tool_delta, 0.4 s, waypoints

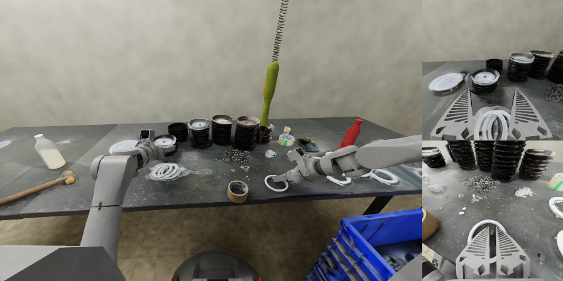R 320 546 569, -29 77 57, 89 0 46, 15. L -254 422 668, 0 42 91, 100 1 0, 119. Base. Camera 567, 0 50 87, 100 1 0

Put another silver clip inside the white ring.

R511494491501501499499 L500500500500500500501 B500500500
